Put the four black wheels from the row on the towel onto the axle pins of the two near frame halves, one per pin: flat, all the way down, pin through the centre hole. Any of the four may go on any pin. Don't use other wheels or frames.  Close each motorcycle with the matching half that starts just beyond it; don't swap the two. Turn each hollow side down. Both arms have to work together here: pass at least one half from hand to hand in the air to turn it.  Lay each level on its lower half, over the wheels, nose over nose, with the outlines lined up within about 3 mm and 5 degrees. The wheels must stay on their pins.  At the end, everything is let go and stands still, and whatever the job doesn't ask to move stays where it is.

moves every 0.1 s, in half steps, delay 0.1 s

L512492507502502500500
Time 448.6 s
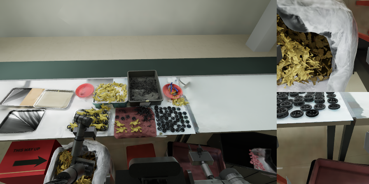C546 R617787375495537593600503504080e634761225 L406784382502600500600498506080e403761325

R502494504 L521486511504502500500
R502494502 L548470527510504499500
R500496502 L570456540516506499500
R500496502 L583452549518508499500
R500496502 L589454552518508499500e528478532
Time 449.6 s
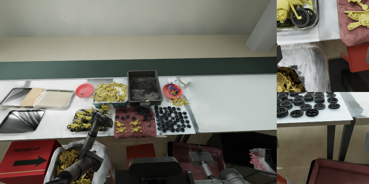C546 R617787375495537593600503504080e634761225 L441768403504596527600497494080e417754336

L601492556520510499500e515484517
L599494554518508499500e509482519
L595494556520510501500
L593496554520508499500
L589498548516508499500
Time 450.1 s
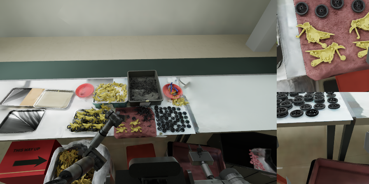C546 R617787375495537593600503504080e634761225 L467764419508589545599499485080e424750340

L562500532510506501500e499478520
L535502518506502500500e481480519
L507502510
L502504504
L502506502
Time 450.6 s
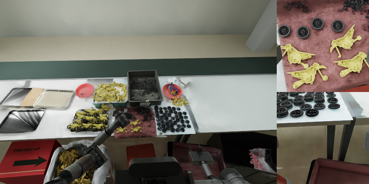C546 R617787375495537593600503504080e634761225 L479762426510585552598500481080e426746343

L500508500e484496503
L498506498e482498503
L492506500
L496506500
L496506500
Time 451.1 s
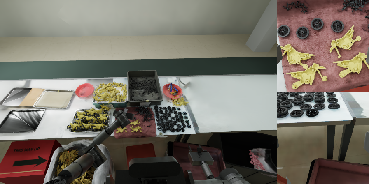C546 R617787375495537593600503504080e634761225 L480763426509585552598500481080e425745344

L498504498
L498504498
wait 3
L491510509500506500473
L483522517500512500473
L460546536498522502490
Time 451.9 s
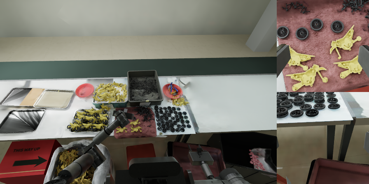C546 R617787375495537593600503504080e634761225 L479764428512585552598500479060e422745344

L443566551496532502500e422492501
L428576560496534504500e418486503
L420578563496534506500
L424578563496534504500
L424576563496534504500
